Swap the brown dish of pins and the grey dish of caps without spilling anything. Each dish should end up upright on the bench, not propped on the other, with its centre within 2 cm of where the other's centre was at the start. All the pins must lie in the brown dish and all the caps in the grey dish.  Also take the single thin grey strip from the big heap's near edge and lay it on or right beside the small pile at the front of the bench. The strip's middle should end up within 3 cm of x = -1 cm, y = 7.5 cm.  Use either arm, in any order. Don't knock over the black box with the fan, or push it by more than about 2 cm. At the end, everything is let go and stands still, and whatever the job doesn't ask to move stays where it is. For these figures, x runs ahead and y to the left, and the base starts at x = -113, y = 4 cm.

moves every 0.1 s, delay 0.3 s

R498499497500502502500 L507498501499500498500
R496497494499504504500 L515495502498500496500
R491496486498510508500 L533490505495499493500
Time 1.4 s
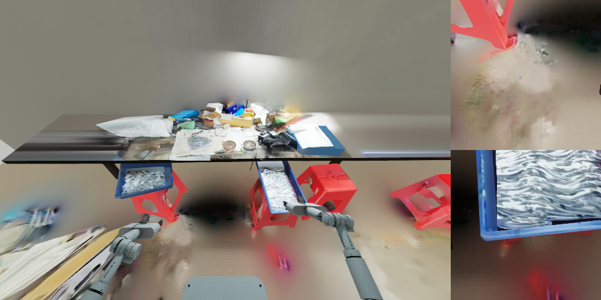C545 R601719355499581559600503498088e607651221 L398730333498583555600503500088e395649203 E500545

R487494482498515511500 L547487507493499490500
R481493475498518515500 L561482511492499486500
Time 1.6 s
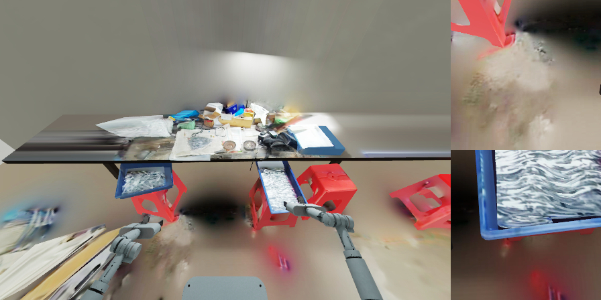C545 R601719354499581558600505495088e606651220 L400730333499584554600501500088e395650204 E500545

R479491471497521518500 L566480510491498485500
R479492468496522519500 L568478513491498484500
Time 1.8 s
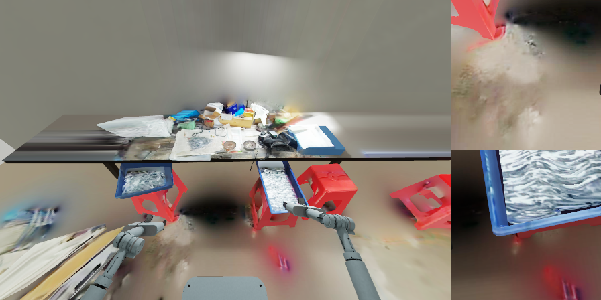C545 R599718351498582558598512486088e602651218 L407729333504587549600496501088e397650207 E500545

R479491469497522519500 L568479512490499484500
R478491469497522519500 L568479512491499485500e515499537
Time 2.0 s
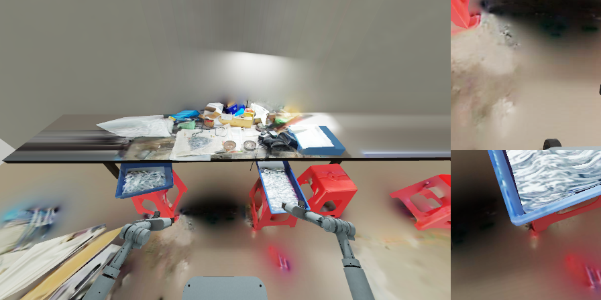C545 R595716346496582557593524471088e596651213 L420726334512589543599485503088e401651213 E500545

R479492470497522519500 L567479512491498485500e510498536
R479492469497522519500 L567480510490499485500
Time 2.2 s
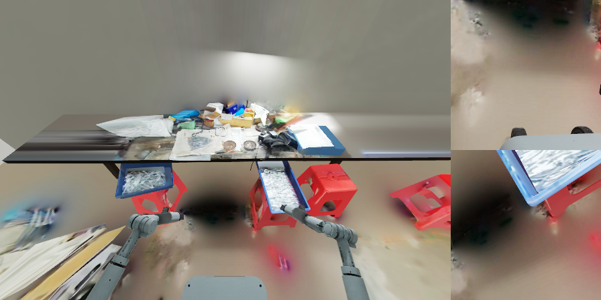C545 R590714339493583555582536456088e587650208 L434722336522590537596474506088e406652220 E500545

R479492468496522519500 L567479511491499485500
R481492472497519516500e484488474 L562480510492499486500e510494533
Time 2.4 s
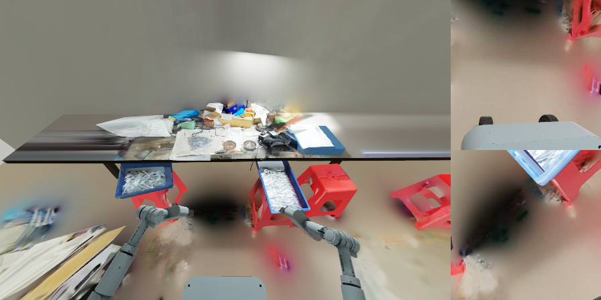C545 R586712333491583555568546442088e579648203 L449718338532590530593464510088e410652228 E500545

R484493477497517514500e497491474 L556482509492499487500e501494531
R491496483498510508500 L536488506495500492500
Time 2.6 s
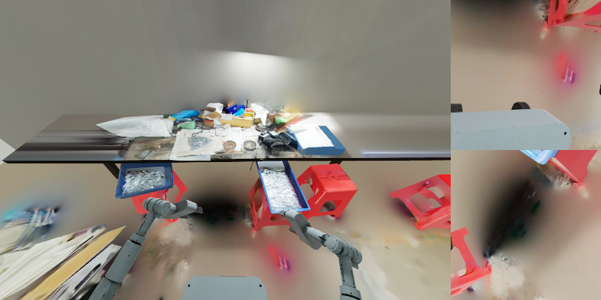C545 R581711327488583555550553431088e571645198 L462714339541588523588455513088e413651235 E500545

R494497490499506505500 L523491505497500495500
R497499495499503502500e508500493 L512495502498500497500e494499508
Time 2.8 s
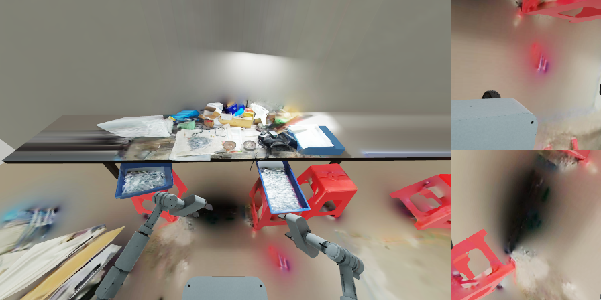C545 R577709321486582555532556424088e567642193 L475711341550585518583447518088e416649242 E500545

Re512503496 L504497501e490500504
R502499499
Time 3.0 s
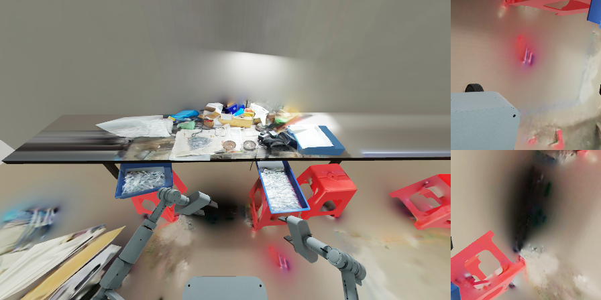C545 R575709318485582555524557421088e567641190 L482709342554583515580444520088e416649246 E500545

L502498500
L502497500
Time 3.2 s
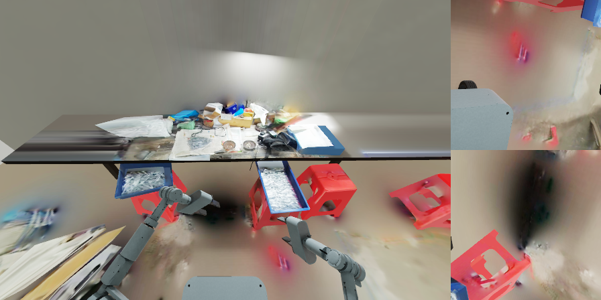C545 R574708318484582555520557420088e567641189 L484708342556582514579443521088e416648247 E500545

L502498501
hold
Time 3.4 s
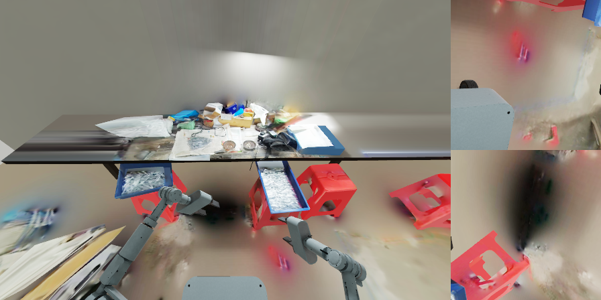C545 R575708318485582555521557420088e569641189 L483708342555582514579443521088e414648247 E500545

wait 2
B505500499
B510500499
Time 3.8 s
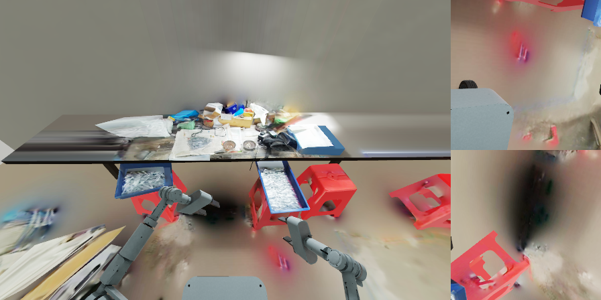C545 R575708318485582555521557421088e569641189 L484708342556582514579443521088e414648248 E500545

B515500500
B518500500
B520500500
B520500500
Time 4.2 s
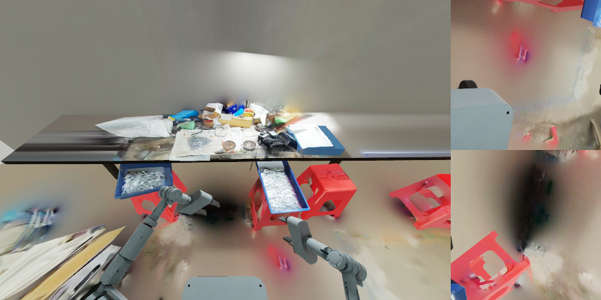C545 R575708318485582555521557421088e569641189 L484708342556582514579443521088e414648248 E500545

B520500500
B520500500
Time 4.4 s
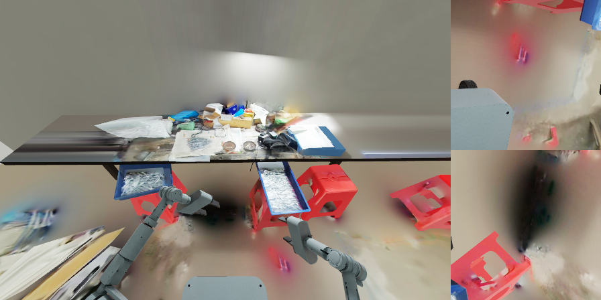C545 R575708318485582555521557421088e569641188 L484708342556582514579443521088e414648248 E500545

B519500500
B519499500
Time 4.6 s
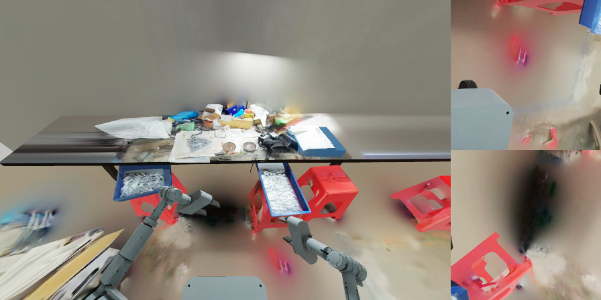C545 R575708318485582555521557421088e569641188 L484708342556582514579443521088e414648248 E500545

B519499500
B519499500
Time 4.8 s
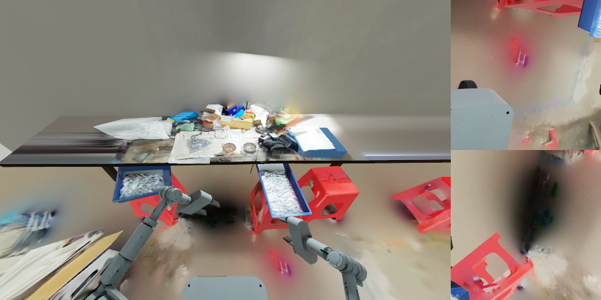C545 R575708318485582555521557421088e569641188 L484708342556582514579443521088e414648248 E500545

B520499500
B520499500
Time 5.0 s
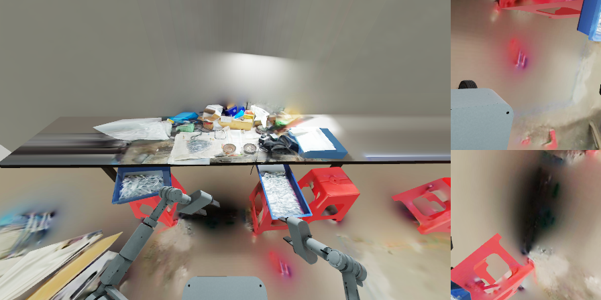C545 R575708318485582555521557421088e569641188 L484708342556582514579443521088e414648248 E500545

B520499500
B519499500
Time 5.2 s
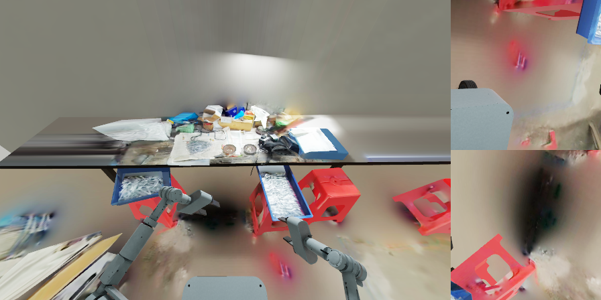C545 R575708318485582555521557421088e569641188 L484708342556582514579443521088e414648248 E500545

B519499500
B519499500
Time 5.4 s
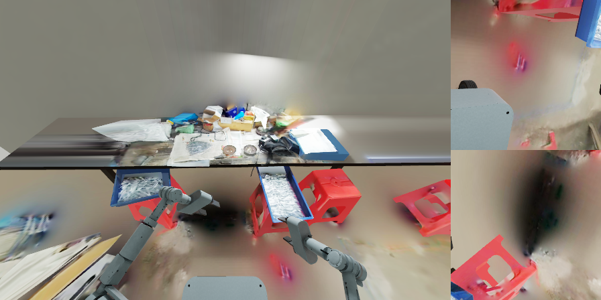C545 R575708318485582555521557421088e569641188 L484708342556582514579443521088e414648248 E500545

B519499500
B520499500
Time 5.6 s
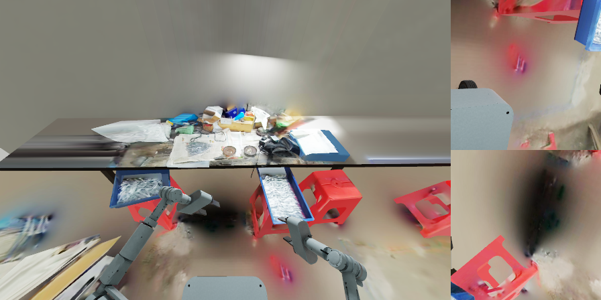C545 R575708318485582555521557421088e569641188 L484708342556582514579443521088e414648248 E500545

B520499500
B520499500
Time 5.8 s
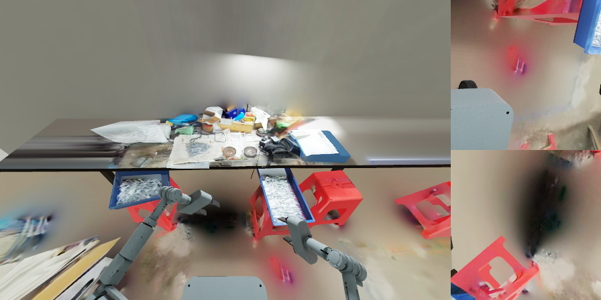C545 R575708318485582555521557421088e569641188 L484708342556582514579443521088e414648248 E500545

B519499500
B519499500
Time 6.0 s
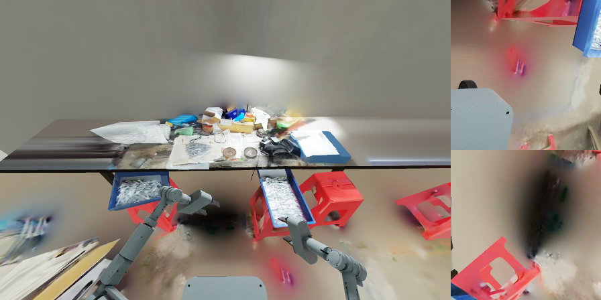C545 R575708318485582555521557421088e569641188 L484708342556582514579443521088e414648248 E500545

B519499500
B519499500
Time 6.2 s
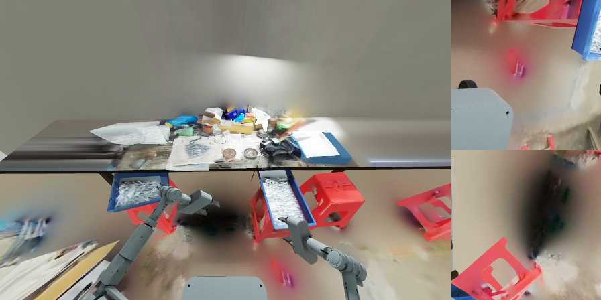C545 R575708318485582555521557421088e569641188 L484708342556582514579443521088e414648248 E500545

B520499500
B520499500
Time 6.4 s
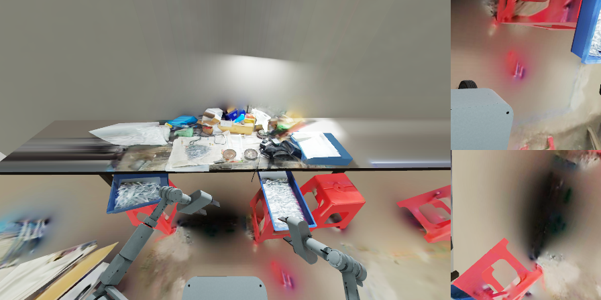C545 R575708318485582555521557421088e569641188 L484708342556582514579443521088e414648248 E500545

B520499500
B520499500
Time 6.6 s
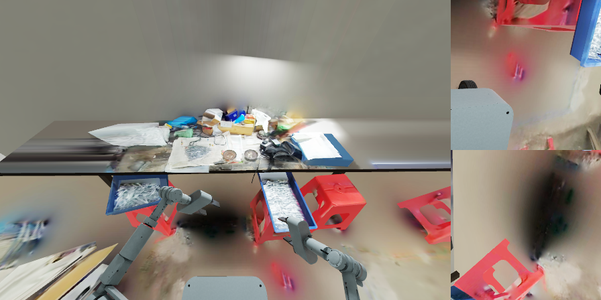C545 R575708318485582555521557421088e569641188 L484708342556582514579443521088e414648248 E500545

B519498500
B519498500
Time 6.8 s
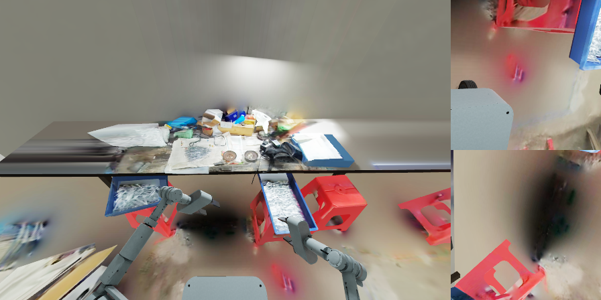C545 R575708318485582555521557421088e569641188 L484708342556582514579443521088e414648248 E500545

B519498500
B519499500
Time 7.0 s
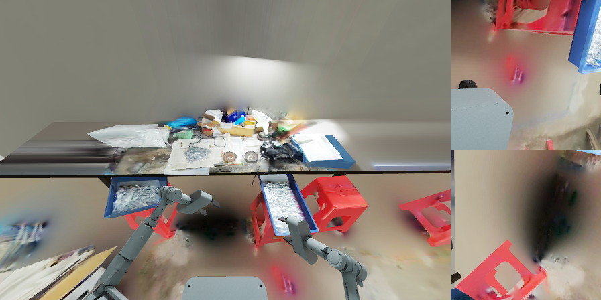C545 R575708318485582555521557421088e569641188 L484708342556582514579443521088e414648248 E500545

B520499500
B520499500
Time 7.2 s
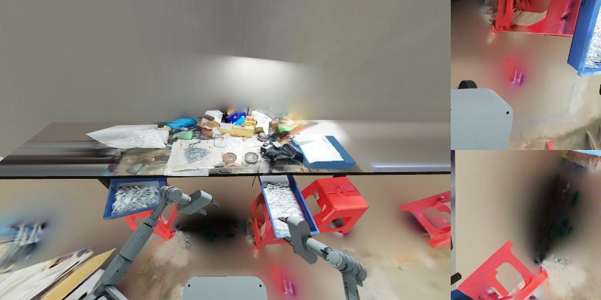C545 R575708318485582555521557421088e569641188 L484708342556582514579443521088e414648248 E500545

B520499500
B520499500
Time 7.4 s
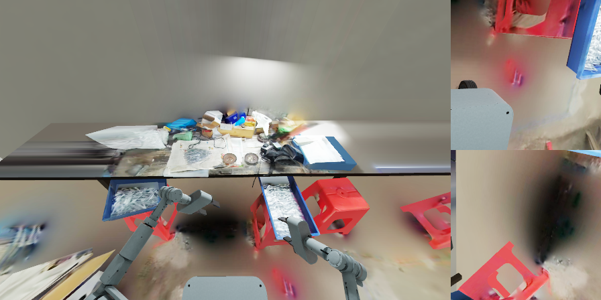C545 R575708318485582555521557421088e569641188 L484708342556582514579443521088e414648248 E500545

B519499500
B519499500
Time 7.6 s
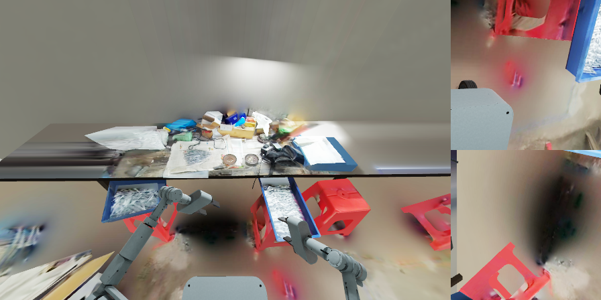C545 R575708318485582555521557421088e569641188 L484708342556582514579443521088e414648248 E500545

B519499500
B519499500
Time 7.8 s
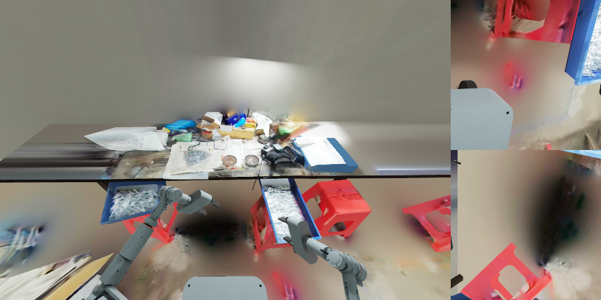C545 R575708318485582555521557421088e569641188 L484708342556582514579443521088e414648248 E500545

B519499500
B519499500
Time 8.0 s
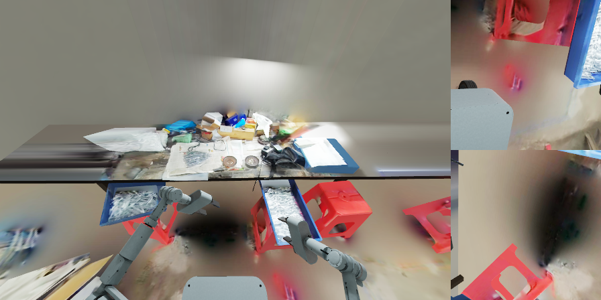C545 R575708318485582555521557421088e569641188 L484708342556582514579443521088e414648248 E500545

B520498500
B520498500
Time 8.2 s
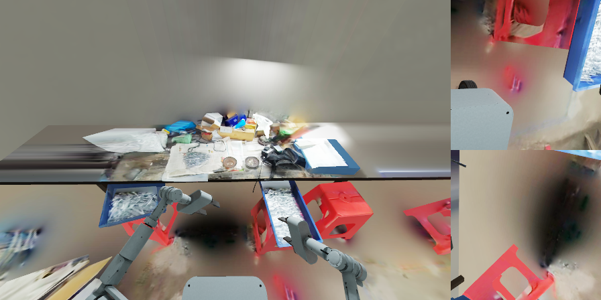C545 R575708318485582555521557421088e569641188 L484708342556582514579443521088e414648248 E500545

B520498500
B520499500
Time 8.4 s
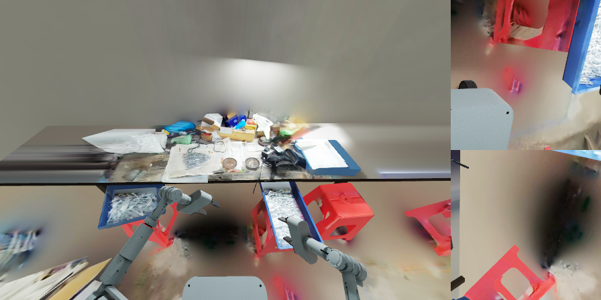C545 R575708318485582555521557421088e569641189 L484708342556582514579443521088e414648248 E500545

B519499500
B519499500
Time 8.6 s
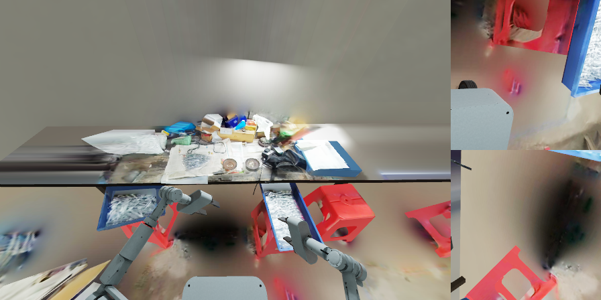C545 R575708318485582555521557421088e569641188 L484708342556582514579443521088e414648248 E500545

B519499500
B519499500
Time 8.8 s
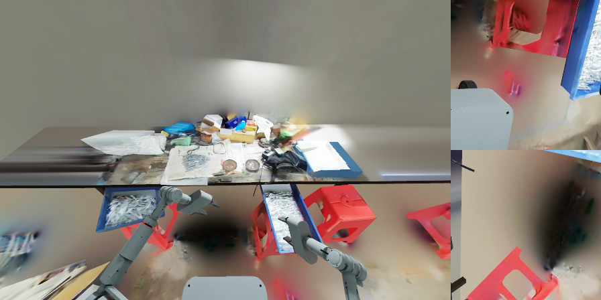C545 R575708318485582555521557421088e569641188 L484708342556582514579443521088e414648248 E500545

B520499500
B520499500
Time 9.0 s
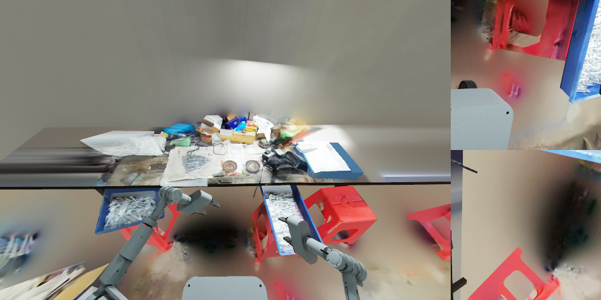C545 R575708318485582555521557421088e569641188 L484708342556582514579443521088e414648248 E500545

B520499500
B519499500
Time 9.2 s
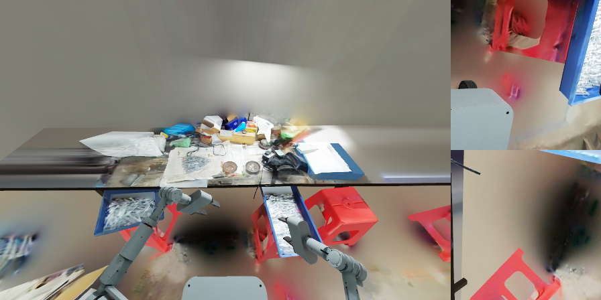C545 R575708318485582555521557421088e569641188 L484708342556582514579443521088e414648248 E500545

B519498500
B519498500
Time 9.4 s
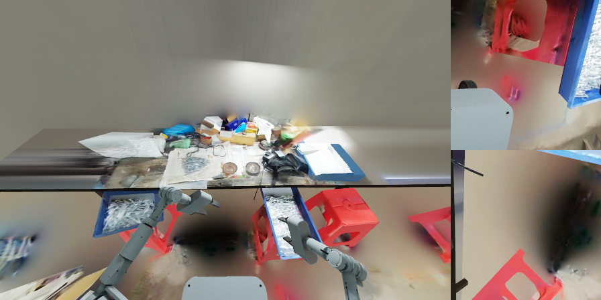C545 R575708318485582555521557421088e569641188 L484708342556582514579443521088e414648248 E500545

B519498500
B520499500
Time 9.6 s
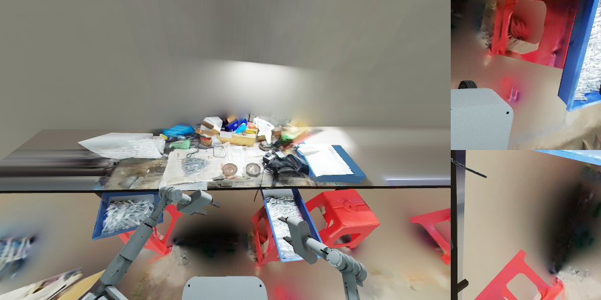C545 R575708318485582555521557421088e569641188 L484708342556582514579443521088e414648248 E500545

B520499500
B520499500
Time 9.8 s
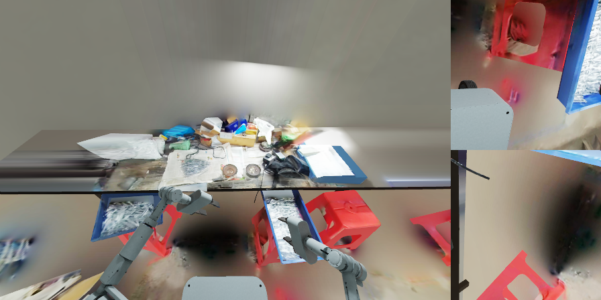C545 R575708318485582555521557421088e569641188 L484708342556582514579443521088e414648248 E500545

B519499500
B519499500
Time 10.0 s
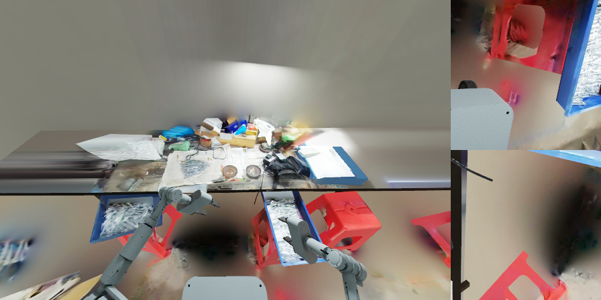C545 R575708318485582555521557421088e569641188 L484708342556582514579443521088e414648248 E500545

B519499500
B519499500
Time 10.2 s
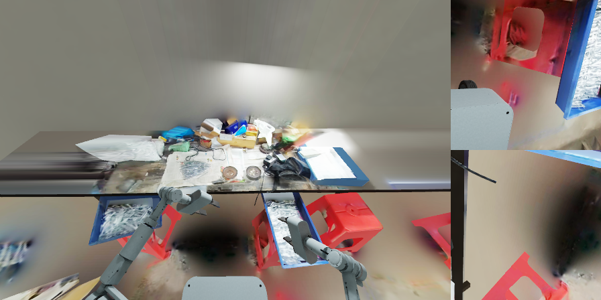C545 R575708318485582555521557421088e569641188 L484708342556582514579443521088e414648248 E500545

B520499500
B520499500
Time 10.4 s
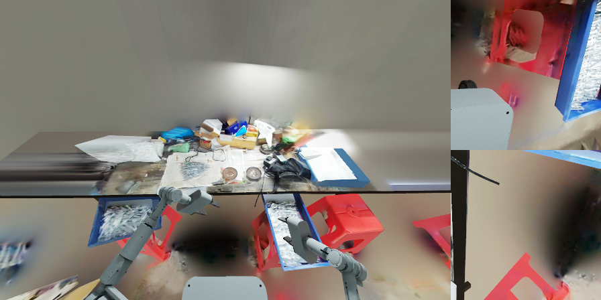C545 R575708318485582555521557421088e569641188 L484708342556582514579443521088e414648248 E500545

B520499500
B519498500
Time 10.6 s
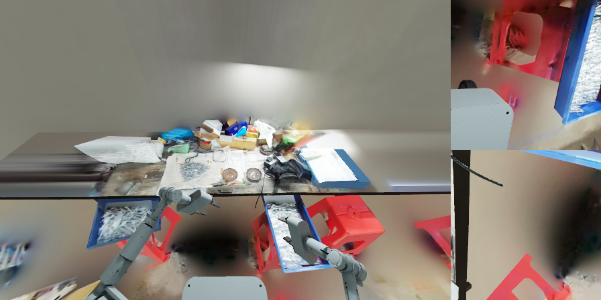C545 R575708318485582555521557421088e569641188 L484708342556582514579443521088e414648248 E500545

B519498500
B519498500
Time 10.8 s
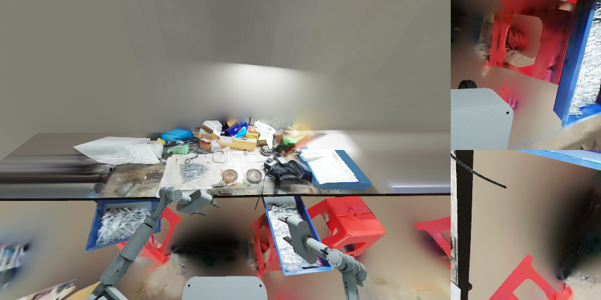C545 R575708318485582555521557421088e569641188 L484708342556582514579443521088e414648248 E500545

B519499500
B520499500
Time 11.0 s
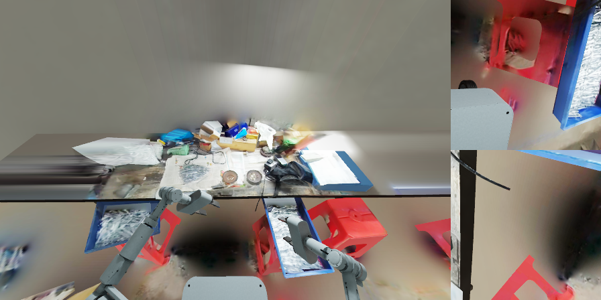C545 R575708318485582555521557421088e569641188 L484708342556582514579443521088e414648248 E500545

B520499500
B520499500
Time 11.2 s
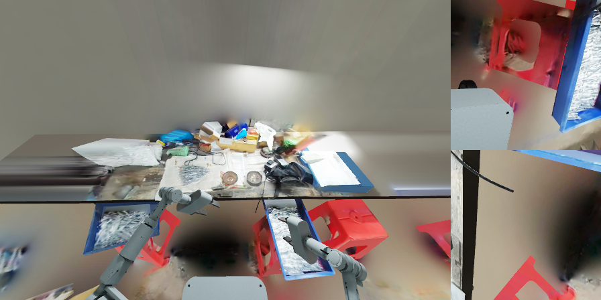C545 R575708318485582555521557421088e569641188 L484708342556582514579443521088e414648248 E500545

B519499500
B519499500
